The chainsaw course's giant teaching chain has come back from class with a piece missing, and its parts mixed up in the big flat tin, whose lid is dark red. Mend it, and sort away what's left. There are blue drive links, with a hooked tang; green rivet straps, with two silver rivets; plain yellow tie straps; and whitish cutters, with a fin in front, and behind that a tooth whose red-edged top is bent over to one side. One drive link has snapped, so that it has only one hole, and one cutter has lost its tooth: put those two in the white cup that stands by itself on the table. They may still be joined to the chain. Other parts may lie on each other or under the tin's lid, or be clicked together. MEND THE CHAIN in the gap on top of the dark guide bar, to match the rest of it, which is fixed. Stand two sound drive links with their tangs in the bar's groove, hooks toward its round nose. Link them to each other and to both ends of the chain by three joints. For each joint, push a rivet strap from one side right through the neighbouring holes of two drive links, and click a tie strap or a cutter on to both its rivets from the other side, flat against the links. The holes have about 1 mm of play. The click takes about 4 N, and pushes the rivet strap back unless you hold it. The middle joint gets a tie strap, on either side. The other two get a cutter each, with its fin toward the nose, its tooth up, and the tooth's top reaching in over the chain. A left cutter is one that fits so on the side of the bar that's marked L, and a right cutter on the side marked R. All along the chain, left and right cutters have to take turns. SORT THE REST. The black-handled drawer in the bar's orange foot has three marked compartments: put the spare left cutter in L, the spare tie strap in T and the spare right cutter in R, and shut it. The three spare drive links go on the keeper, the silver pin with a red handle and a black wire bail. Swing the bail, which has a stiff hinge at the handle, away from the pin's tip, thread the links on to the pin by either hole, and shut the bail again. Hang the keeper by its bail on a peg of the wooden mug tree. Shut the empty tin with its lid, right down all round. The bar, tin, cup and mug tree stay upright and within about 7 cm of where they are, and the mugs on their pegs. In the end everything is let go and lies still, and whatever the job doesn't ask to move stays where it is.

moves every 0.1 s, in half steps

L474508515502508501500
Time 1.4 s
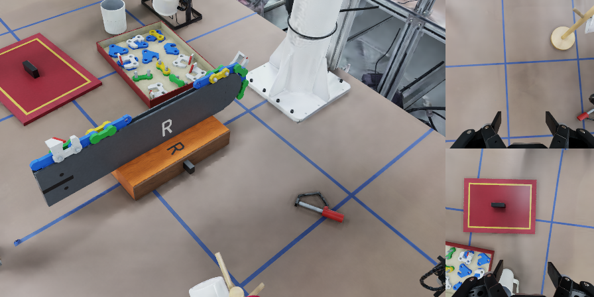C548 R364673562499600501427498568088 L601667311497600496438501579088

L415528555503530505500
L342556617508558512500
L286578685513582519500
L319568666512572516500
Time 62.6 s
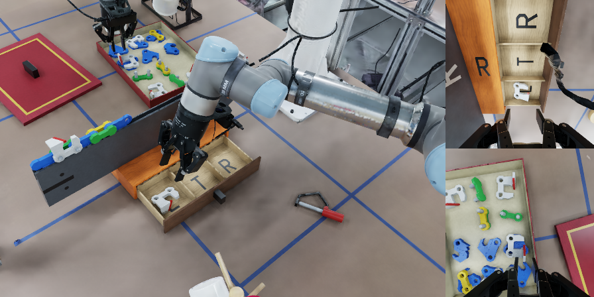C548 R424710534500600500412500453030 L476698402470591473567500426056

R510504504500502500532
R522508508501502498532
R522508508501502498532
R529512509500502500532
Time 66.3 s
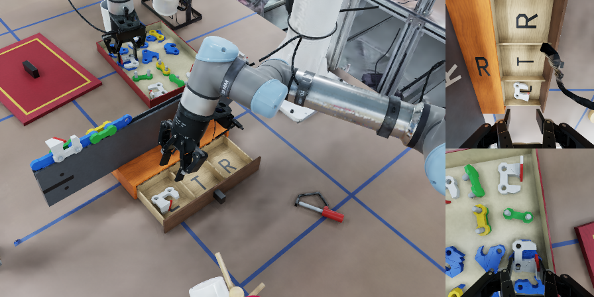C548 R429721537500600500411500454052 L476698402470591473567500426056

R498442499
R500438500
R500434500
R499448502
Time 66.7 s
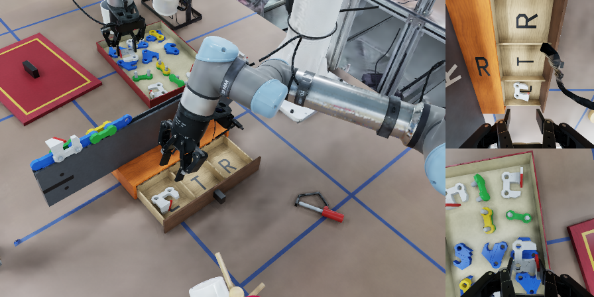C548 R429714536500600500411500454052 L476698402470591473567500426056

R499464502
R497478500
R497488500
R497492500
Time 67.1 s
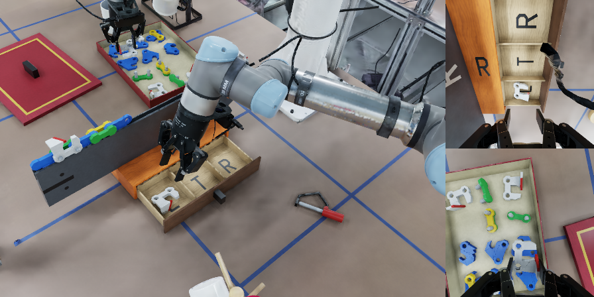C548 R429711537500600500411500454052 L476698402470591473567500426056

R500496500
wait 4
L499500502
L495498506505496504500
L491492511509492511500
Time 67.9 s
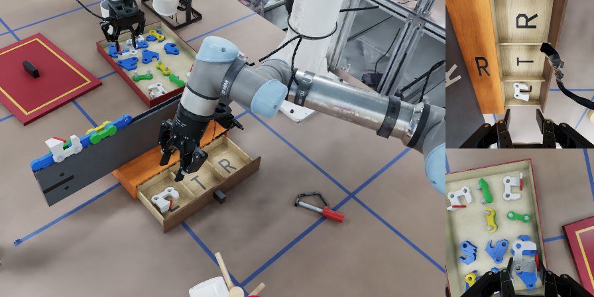C548 R429711537500600500411500454052 L476698402469591473567501426056

L484486518518486519500
L479478524527480526500
L477470533536476534500
L474458539545472539500
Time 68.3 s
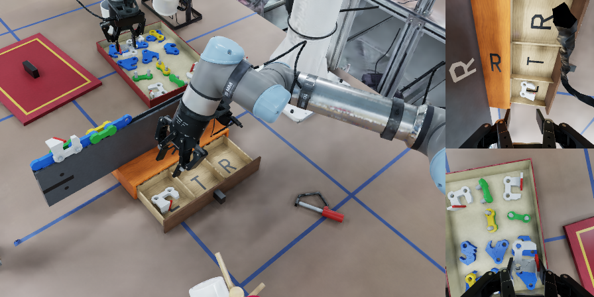C548 R429711537500600500411500454052 L474697404464591478571512430056

L476448546553468543500
L479436551561466545500
L485424556568464546500
L493410560577464546500
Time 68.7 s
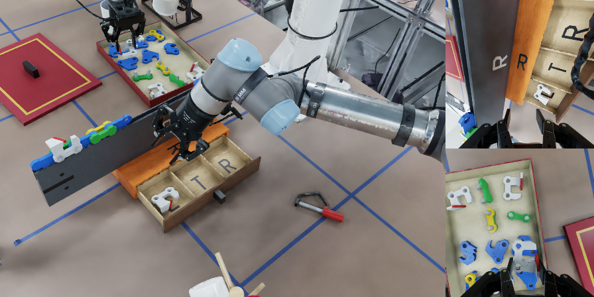C548 R429711537500600500411500454052 L471689411447585495575543449056

L503398564582466545500
L514388566588468542500
L527378566593472539500
L541370565595476535500
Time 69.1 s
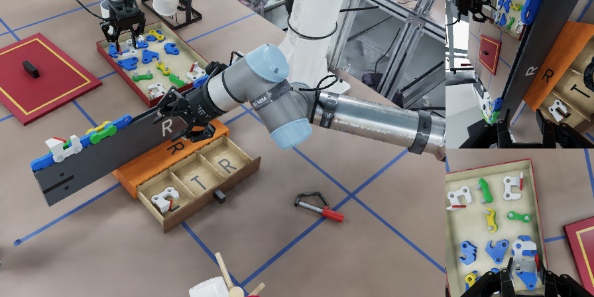C548 R429711537500600500411500454052 L472677419432572514569569480056

L557366563597482529500
L571364559595488525500
L585364555594494521500
L594368550590498515500
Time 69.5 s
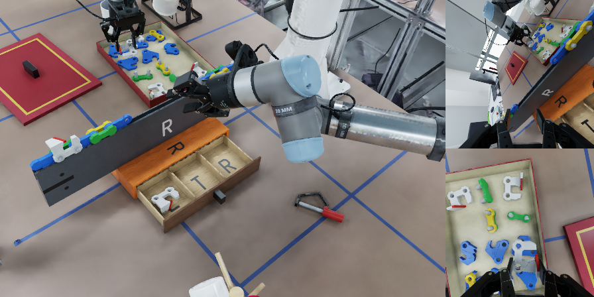C548 R429711537500600500411500454052 L479661426423553535561578515056

L601372546586502511500
L605380541581506507500
L607390535573510505500
L604404530565512504500
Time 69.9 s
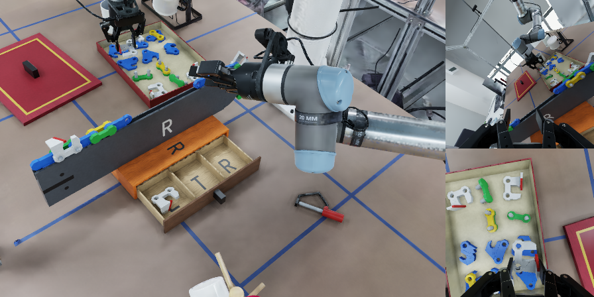C548 R429711537500600500411500454052 L489648431422537550558572538056

L598416524557512502500
L586430520547512501500
L570444514537510500500
L552460511527508500500
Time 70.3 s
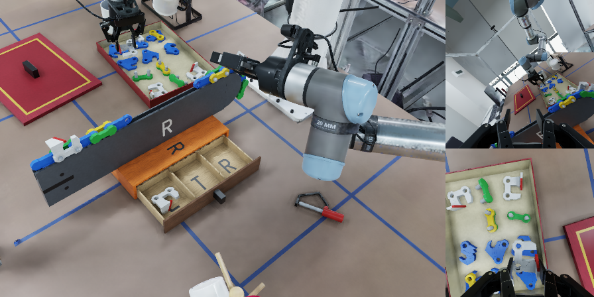C548 R429711537500600500411500454052 L501637433424523561560562551056

L534474506517506499500
L520484504510504498500
L511492502
L506496502
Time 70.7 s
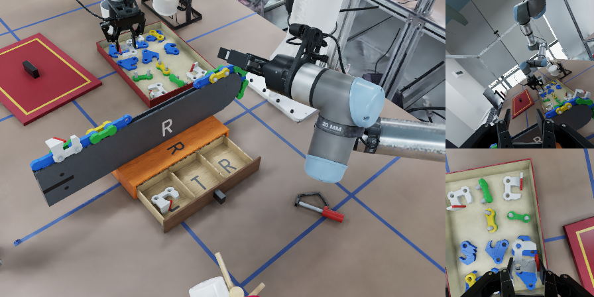C548 R429711537500600500411500454052 L504635434426520564561559553056

L503496500
L502498501
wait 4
R501500493498498499490
R508498470491494498490
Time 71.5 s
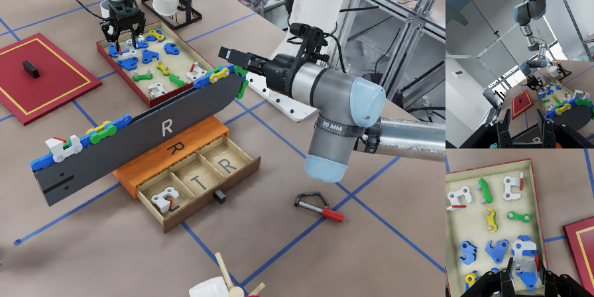C548 R429711536500600500411500454052 L505635434426520564562558553056

R518494434483490496490
R532490393473484495490
R548482351461478493490
R566470311450472491490
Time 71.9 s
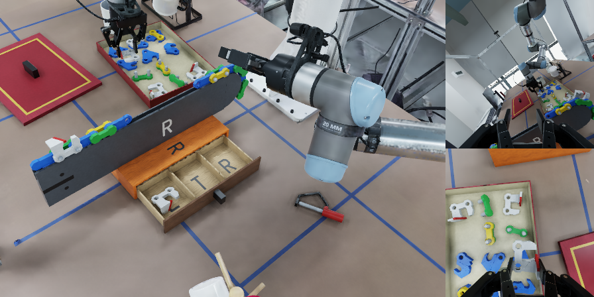C548 R433709525503599490414497449052 L505635434426520564562558553056

R586454280440468490490
R604434256431464488490
R586444310445472490490
R598426302438470489490
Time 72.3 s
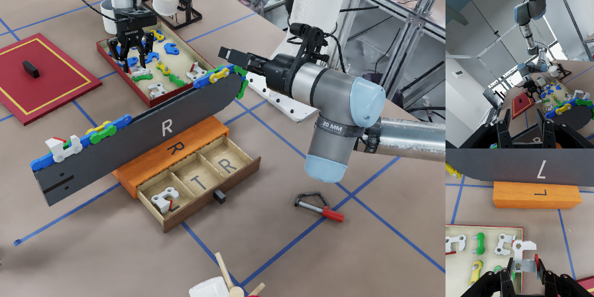C548 R443703498510593466421486440052 L505635434426520564562558553056

R612406295434468488490
R631378280424464484490
R609398327440470487490
R619378327435470486490
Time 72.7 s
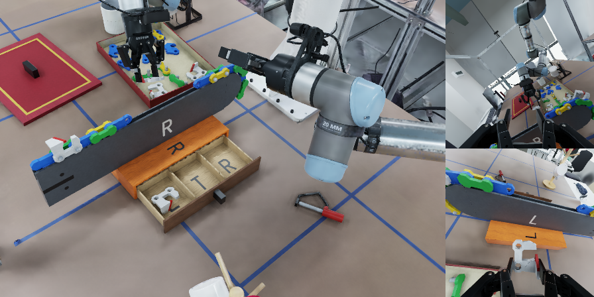C548 R455692476520581445428475436052 L505635434426520564562558553056

R625360336431468485490
R638338336425466482490
R610368373439474484490
R611358385439474484490
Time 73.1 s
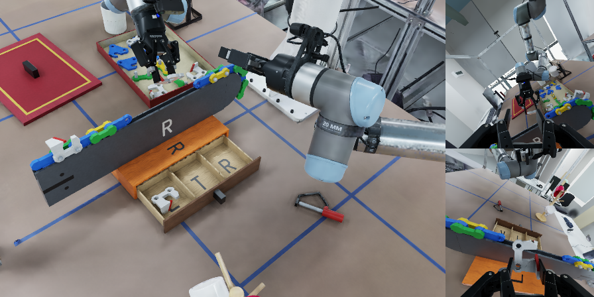C548 R471674455534559427434459436052 L505635434426520564562558553056

R609354399439474484490
R610344407438474483490
R608346419438476483490
R596358435445478484490
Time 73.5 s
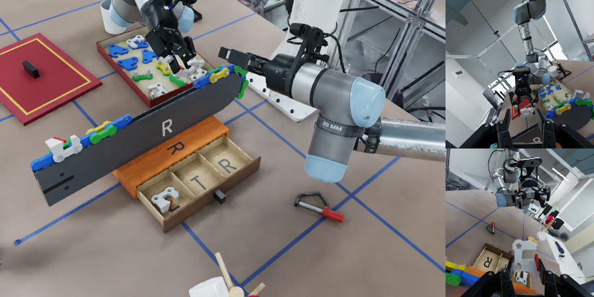C548 R483658444544540420438449441052 L505635434426520564562558553056

R579382452454482486490
R557412468467486490490
R536444481478492494490
R522470490487496497490
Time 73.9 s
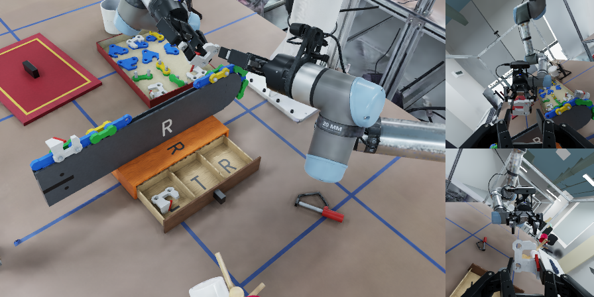C548 R492644439552521417439442446052 L505635434426520564562558553056

R512486495494498498490
R507494498
hold
hold
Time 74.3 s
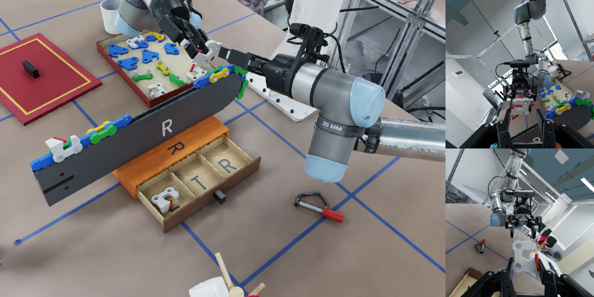C548 R493642438553519417439441447052 L505635434426520564562558553056

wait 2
L493500505500500503500
L488500511
L483500514499500504500
L481498515
L481500515
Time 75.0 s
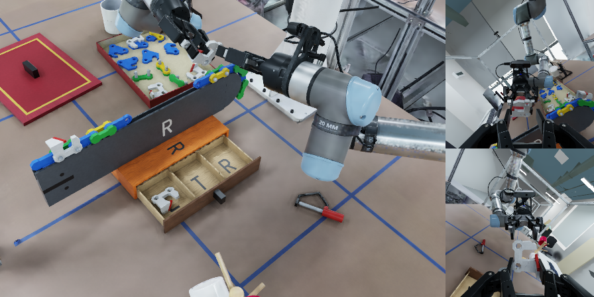C548 R493642438553519417439442447052 L503635435426519564561559553056

L481502515
L483502514
L484504512
L487504512
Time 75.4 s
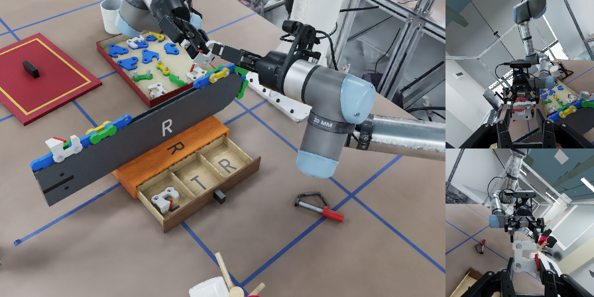C548 R493642438553519417439442447052 L501635437426519564561559553056

L487504512
L489502509
L489502509
L491502508
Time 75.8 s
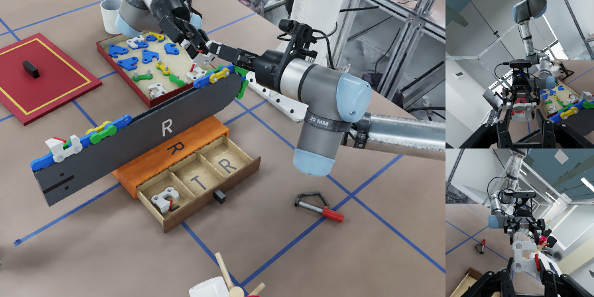C548 R493642438553519417439442447052 L500635438426519564561559553056

L491502508
L492502506
L492502506
L492502506
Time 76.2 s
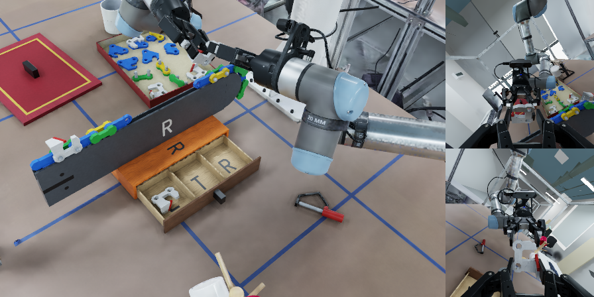C548 R493642438553519417439442447052 L499636439426519564561559553056

L493502508
L493502508
L493502508
L493502505
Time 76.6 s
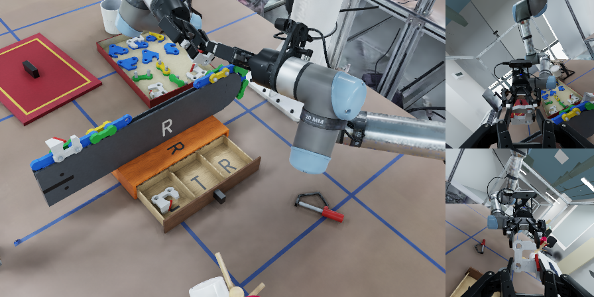C548 R493642438553519417439442447052 L498636440426519564561559553056

L493502505
L493502505
L492502506
L495500506
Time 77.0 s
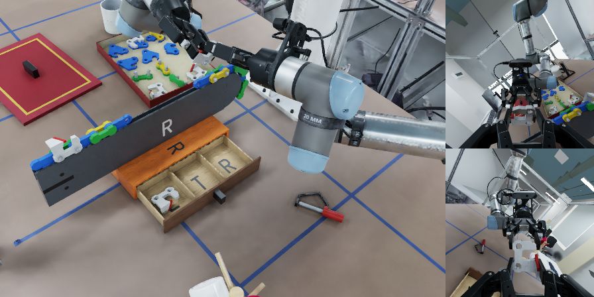C548 R493642438553519417439442447052 L497636440426519564561559553056

L496500505
hold
L499500502499500502460
L499500502499500502460
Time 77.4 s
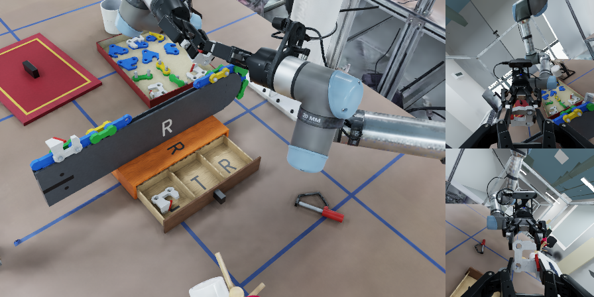C548 R493642438553519417439442447052 L497636441426519564561560553056

L499500502499500502460
hold
L500500500500500500460
L500500500500500500460
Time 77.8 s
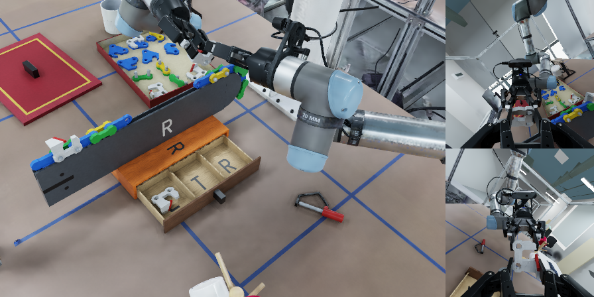C548 R493642438553519417439441447052 L497636441426519564560560552048

L500500500500500500460
hold
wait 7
R500500500500500500514
R500500500500500500511
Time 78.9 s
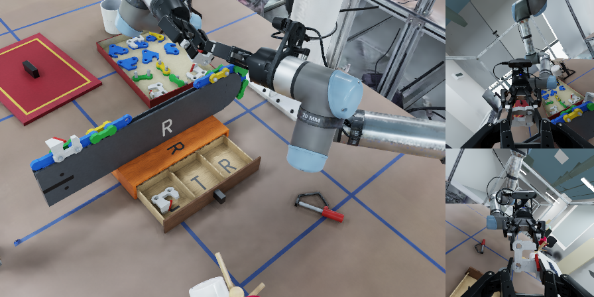C548 R493642438553519417439441447052 L497636441426519564560560552048

R500500500500500500511
R500500500500500500511
R500500500500500500511
hold
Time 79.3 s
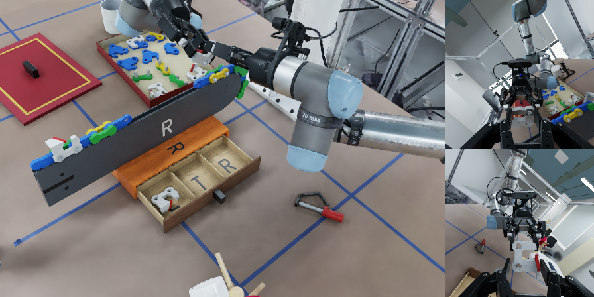C548 R493642438553519417439441447063 L497636441426519564560560552048

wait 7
R496500507
R491498513
R487496521
R483494525
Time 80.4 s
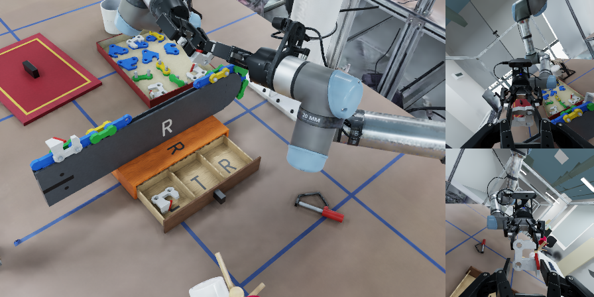C548 R492642439553519417439441447063 L497636441426519564560560552048

R481492528
R479490530
R483492525
R470472540
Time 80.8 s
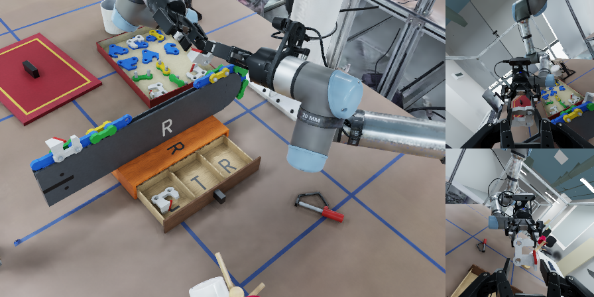C548 R490641443553519417439441447063 L497636441426519564560560552048

R457452553
R459454550500500500485
R466462539500500500485
R479476524500500500485
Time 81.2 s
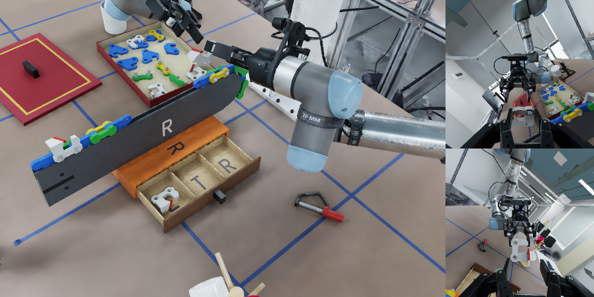C548 R485636448553519417439441447059 L497636441426519564560560552048

R488486514
R493494508500500500494
R497498503
hold
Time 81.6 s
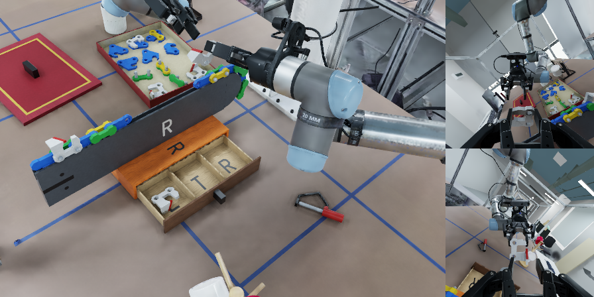C548 R484635450553519417439441447048 L497636441426519564560560552048

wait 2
R499502502502500501500
R499508504506502502500
R501520508513504503500
R500532516520508504500
R499546523527512505500
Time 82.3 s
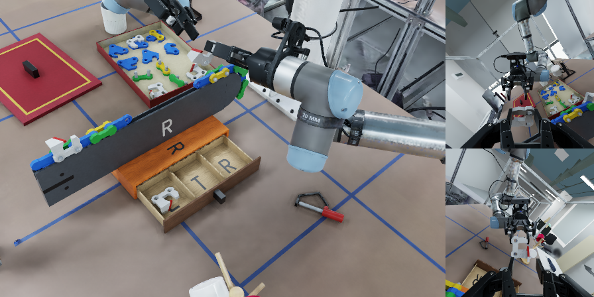C548 R484637451551524417438443446048 L497636441426519564560560552048

R501560533536516507500
R499570544542518510500
R495578557549520511500
R492586573552522513500
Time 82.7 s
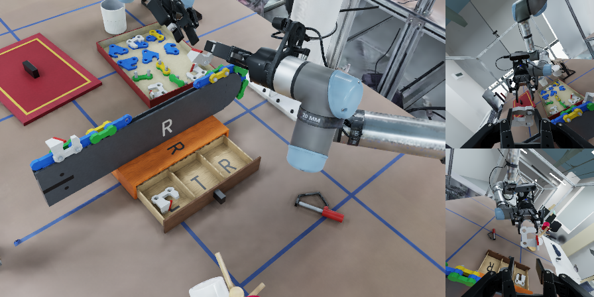C548 R483645455544539419436450441048 L497636441426519564560560552048

R489590589556522515500
R485590606559522517500
R481588619561522519500
R478584632562522520500
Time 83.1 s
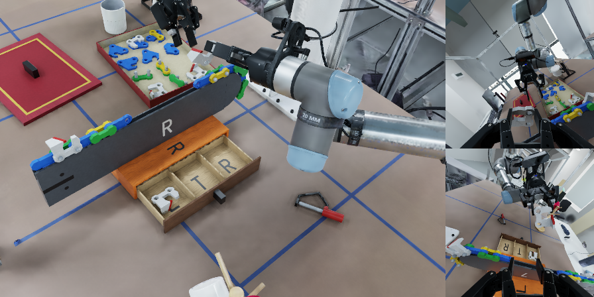C548 R482655467533561428433461437048 L497636441426519564560560552048

R474576642561520521500
R472568648558520522500
R471558649555518522500
R470548647552516519500
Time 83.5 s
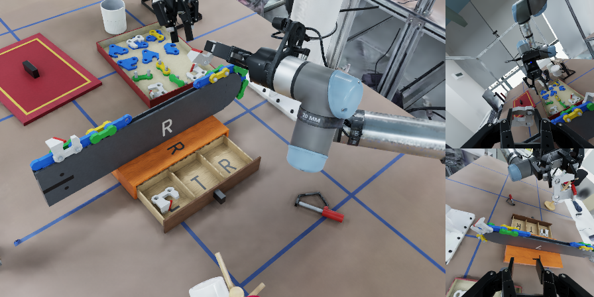C548 R478664484521579443431471434048 L497636441426519564560560552048

R473538638548512518500
R476528622541510517500
R480520602534508513500
R485512575523506510500
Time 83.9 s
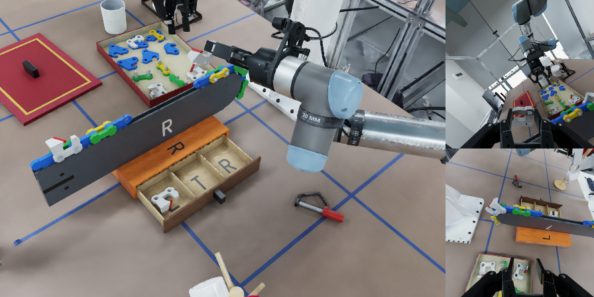C548 R475668499513589457429478433048 L497636441426519564560560552048

R490508547515502507500
R495504527507502504500
R498502514
R500502506
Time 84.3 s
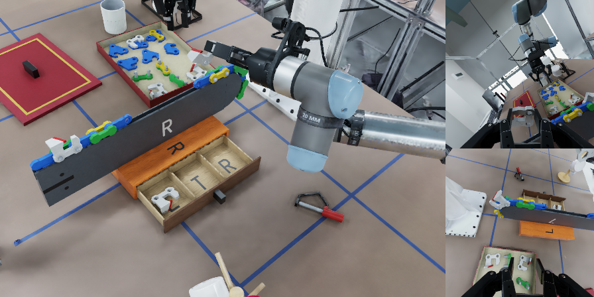C548 R474668503511592461429480433048 L497636441426519564560560552048

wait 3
R500508506504500501500
R497530519510502504500
R491562537522504508500
R486596565535508517500
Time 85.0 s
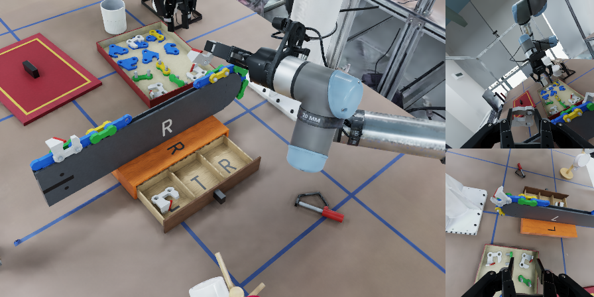C548 R474671506509593465428481433048 L497636441426519564560560552048

R478630595550510525500
R472652627562512533500
R465660655569510539500
R460656680575508544500
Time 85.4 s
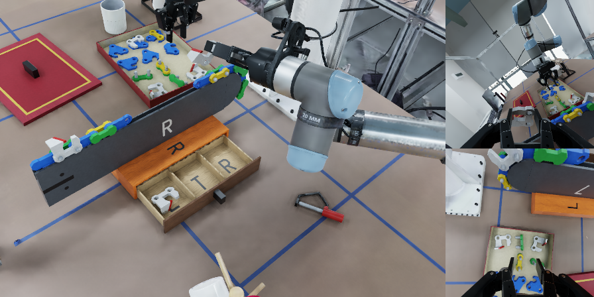C548 R471686517498599484427488433048 L497636441426519564560560552048

R453642697579504550500
R449620705579500553500
R446594702575494554500
R448566688569492552500
